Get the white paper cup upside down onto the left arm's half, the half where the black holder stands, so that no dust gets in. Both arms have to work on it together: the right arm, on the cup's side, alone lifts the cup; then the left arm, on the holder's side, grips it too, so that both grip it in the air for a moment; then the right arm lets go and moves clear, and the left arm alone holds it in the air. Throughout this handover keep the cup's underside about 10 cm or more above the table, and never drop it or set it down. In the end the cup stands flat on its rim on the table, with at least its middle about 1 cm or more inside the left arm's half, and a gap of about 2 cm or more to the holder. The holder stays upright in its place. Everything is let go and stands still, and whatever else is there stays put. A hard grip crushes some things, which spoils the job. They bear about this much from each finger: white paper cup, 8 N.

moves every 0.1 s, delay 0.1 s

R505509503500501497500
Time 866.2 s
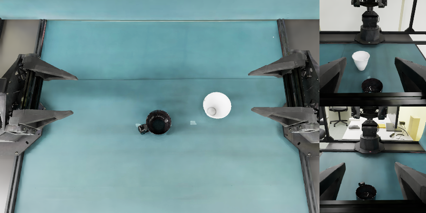C574 R545596288400499500500498600064 L461600287600501498498498400064

R510518505500502493500
R518536510499504486500
R524551513498506481500
R528567515497507476500
R529575515497508474500
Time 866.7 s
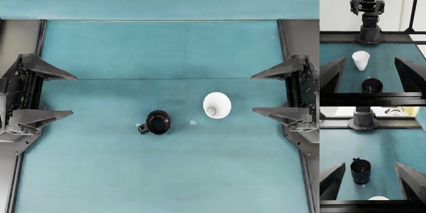C574 R551611292402518506505499600064 L461600287600501498498498400064

R525579512496507474500
R522581510496507476500
R515574506497505481500
R510567504498503485500
R505548501499502492500
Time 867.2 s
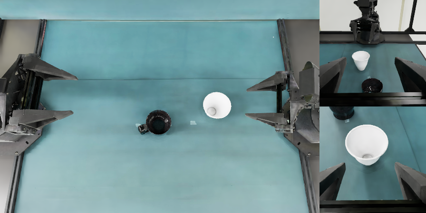C574 R560645297415552512515501599064 L461600287600501498498498400064

R503534501500501497500
R501517500
R501507498
R501502498
R501501498
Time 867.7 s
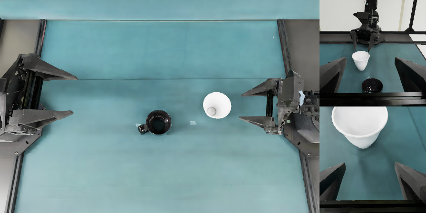C574 R560656298418556514518501598064 L461600287600501498498498400064

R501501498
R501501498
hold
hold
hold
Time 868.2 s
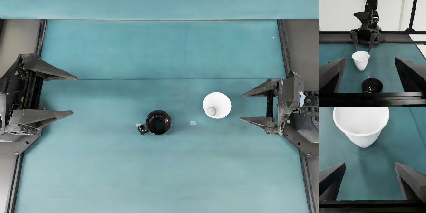C574 R561657298418556514517501599064 L461600287600501498498498400064

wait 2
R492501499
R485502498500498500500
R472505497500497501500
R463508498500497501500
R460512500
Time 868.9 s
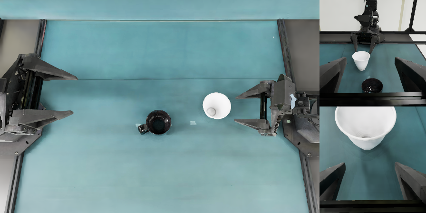C574 R555660297419557511514500599064 L461600287600501498498498400064

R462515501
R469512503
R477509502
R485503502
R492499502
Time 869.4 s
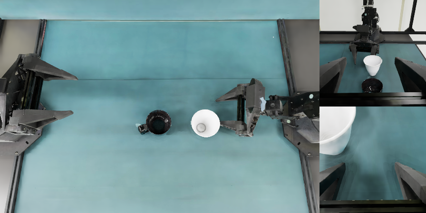C574 R543667297419557510512499599064 L461600287600501498498498400064

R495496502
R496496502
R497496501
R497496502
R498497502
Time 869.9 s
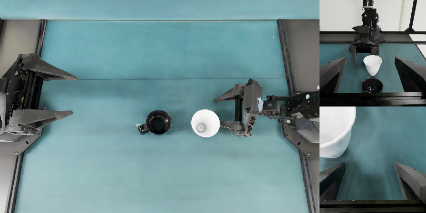C574 R542667297419557510512500599064 L461600287600501498498498400064

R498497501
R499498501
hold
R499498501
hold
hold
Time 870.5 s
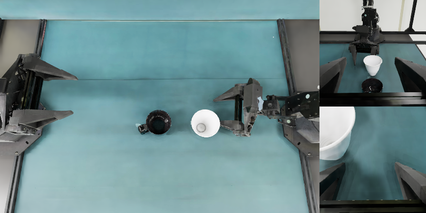C574 R542666297418556510512500599064 L461600287600501498498498400064

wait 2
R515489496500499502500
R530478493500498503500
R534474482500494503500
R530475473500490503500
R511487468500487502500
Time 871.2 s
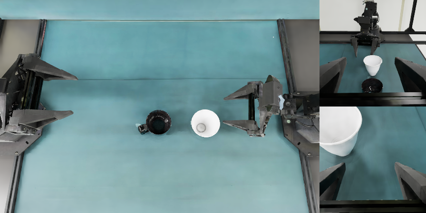C574 R549657294414551507509501600064 L461600287600501498498498400064

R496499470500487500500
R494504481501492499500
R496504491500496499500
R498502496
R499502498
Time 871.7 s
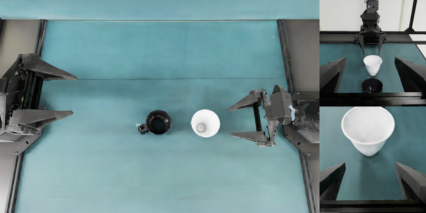C574 R549654285413549497497501600064 L461600287600501498498498400064

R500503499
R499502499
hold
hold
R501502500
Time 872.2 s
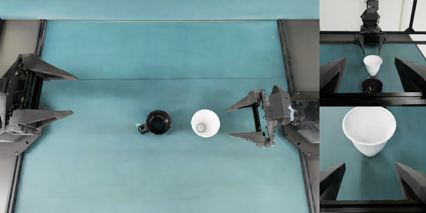C574 R549655285413550496496501600064 L461600287600501498498498400064

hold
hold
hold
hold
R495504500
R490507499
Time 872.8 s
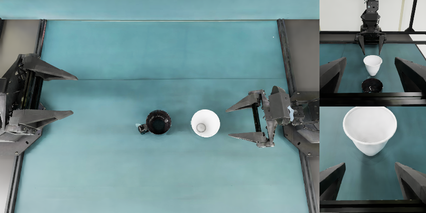C574 R549655285413550496496501600064 L461600287600501498498498400064

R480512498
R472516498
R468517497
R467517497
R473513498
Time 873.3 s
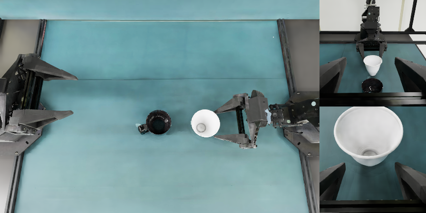C574 R539662285414551496497502600064 L461600287600501498498498400064

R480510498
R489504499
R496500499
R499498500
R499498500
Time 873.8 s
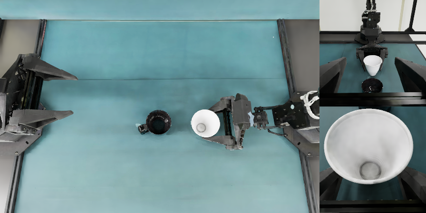C574 R532666284414551496497502600064 L461600287600501498498498400064

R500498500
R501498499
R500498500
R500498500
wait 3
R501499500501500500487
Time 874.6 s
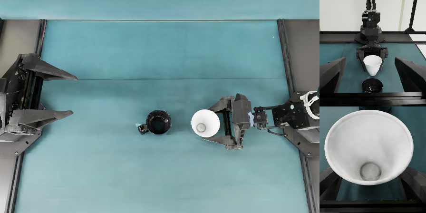C574 R532666284414550496496502600064 L461600287600501498498498400064

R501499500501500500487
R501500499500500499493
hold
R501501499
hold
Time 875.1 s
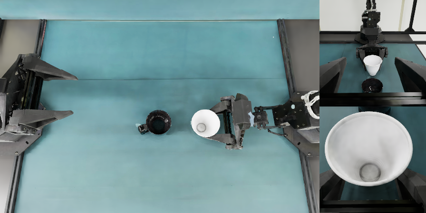C574 R532665285414550497497501600055 L461600287600501498498498400064

R500500500500500500507
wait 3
R500494500
R500487500
R498474501495502504500 L501500501
R497463502491504508500 L502500501500499501500
R493452508483508514500 L509499507500497504500
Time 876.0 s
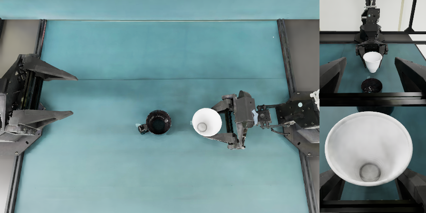C574 R532659284412548495497504600055 L461600287600501498498498400064

R489445513477511518500 L515497511500496507500
R482442521470514524500 L523494517500494510500
R478440524466515528500 L528493522500493512500
R471441529462517533500 L532493524500492515500
R466442532459519536500 L535494525500493517500
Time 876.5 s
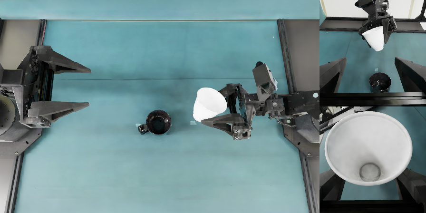C574 R527636291401515499507548587055 L469601292599516505505499400064

R463450535457521537500 L535495525499493518500
R462456534456521537500 L534496524498494518500
R464465530457520536500 L532497521498495517500
R466472528458520535500 L530497519498496515500
R471479523461520533500 L526498515499497513500
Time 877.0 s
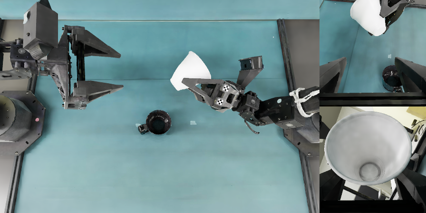C574 R513618305411472536485592535054 L485603301588545511513499401064

R475484518463519531500 L522498513499497512500
R481490511468516526500 L518497510500498508500
R484493508473513522500 L515498509500498505500
R489495504481509516500 L510496507
R492496503487507512500 L506493506
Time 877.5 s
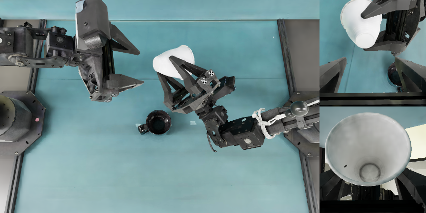C574 R504614311438468571450587495055 L493608305579560512515500401064

R495497501493504507500 L503490505
R496496500497502503500 L502489505500499497500
R497496499 L501488504500499497500
R497497499501500501508 L501488504500499497500
R496496499 L501488504501499497500
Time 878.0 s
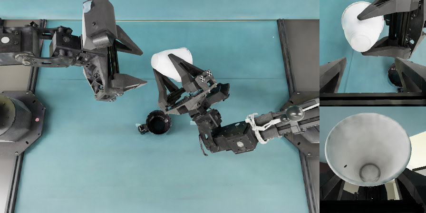C574 R503614311444471578444582490055 L495609305578561512516499401064

R496496498 L500488504501499497500
R497498498 L500491503
R498499500 L499491502
L499493501
L499496500
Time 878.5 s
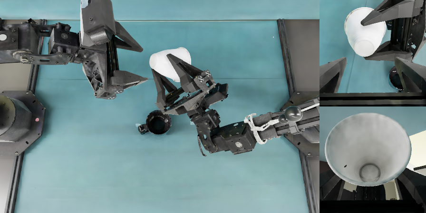C574 R503613311444470577443582490055 L495606306579560513516500401064

hold
hold
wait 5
L503503502
L506504504500499499500
L513507508
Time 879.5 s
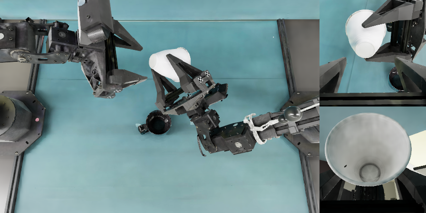C574 R502613311444470577443582491055 L495605307580559513517500401064

L517511510500498500500
L520515509
L520515507
L516513504
L513510503
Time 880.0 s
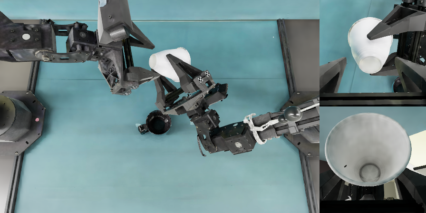C574 R502613311444470577443582491055 L502609310580558515518500402064

L507507502
L504505501
L502503501
L501502501
L501502501
L501502501
L501502501
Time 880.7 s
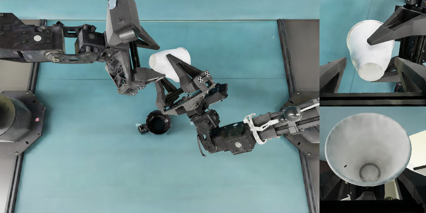C574 R502613311444470577443582491055 L504611310580558515518500402064

hold
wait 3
L500500500500500500486
L500500500500500500486
L500500500500500500492
hold
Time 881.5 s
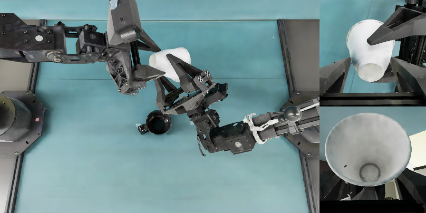C574 R502613311444470577443582491055 L504612310580558515519499402052

hold
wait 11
R501499498499499500514 L500501500500500500495
R503500496499500500510 L500500500500500500508
R508502484500500500506
R514504473
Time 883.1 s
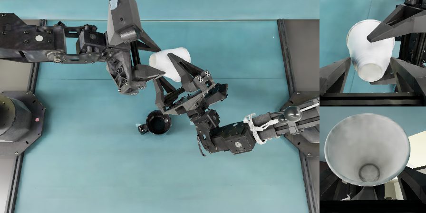C574 R503614311444470577443582490063 L504612310580558515519499402052

R522507462500498500500
R528508458
R537504462500493500500 L497501500
R545499468500489501500 L495500501499500502500
R553495479499485501500 L484500503498499508500
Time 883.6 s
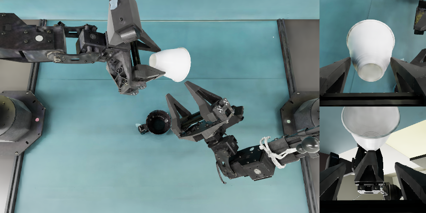C574 R513616295440470574444582488064 L504612310580559515519499402052

R558493488500484500500 L474500505498498513500
R551493496500487500500 L466498507497497518500
R541495500500489500500 L462498508496496521500
R524498501500493500500 L460501508494496525500
R511501501501497499500 L461505507493496528500
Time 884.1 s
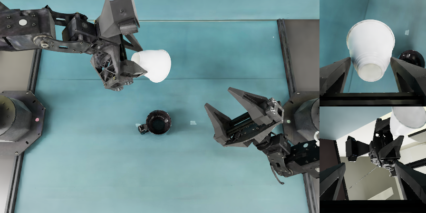C574 R533613290427470561447581477064 L492614312561578513522499402052

R504502500 L465514505492496529500
R502503500 L470524504492497530500
R502503500 L477535503492498529500
R502502500 L481542503492498527500
R502503500 L486550502493499523500
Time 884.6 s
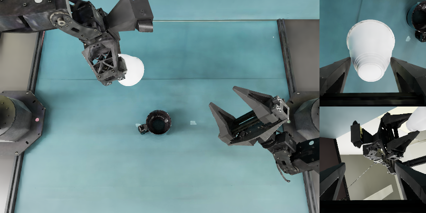C574 R535613291426470560447581476064 L479624314522597505527499404052

R501502500 L489554501494499520500
L492556500496499514500
L491558499497499510500
L493554499498500506500
L493548499499500503500
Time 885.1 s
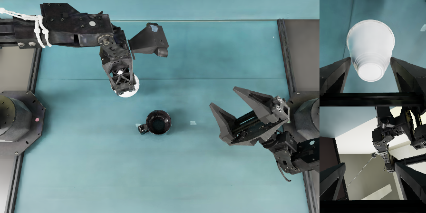C574 R535613291426470560448582476064 L477647315501600498528498404052

L493538499
L493530499
L492521499
L492514499
L492509499
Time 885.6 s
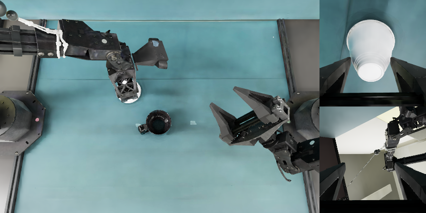C574 R535613291426470560448582476064 L477660315501600498528498404052

L492505499
L493503499
L492504499
L492504499
L494503499
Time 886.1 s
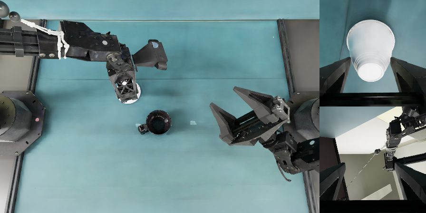C574 R535613291426470560448582476064 L476662315500600498528498404052

L495501499
L496501499
L497501500
L497501500
L498501500
L498501500
L498501500
L498501500
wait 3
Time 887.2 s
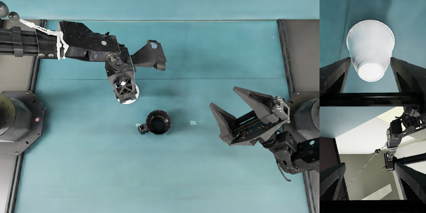C574 R535613291426470560448582476064 L475662315499600498528498404052

hold
L500499500500500500514
L500498500500500500512
L500476500500500500507
L501453500
L501433499501500497500
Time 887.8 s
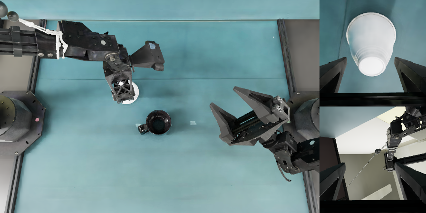C574 R535613291426470560448582476064 L472660314495600496529498404063

L500424499502500495500
L498437498502500495500
L497453498502500495500
L501472499501500496500
L505482500501500496500
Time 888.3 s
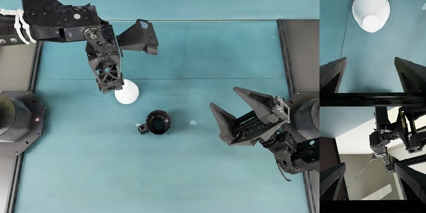C574 R535613291426470560448582476064 L469639313495600497528498404063

L507488500501500496500
L508489501501500495500
L508489501501500495500
L508489501501499496500
L506492500501499497500
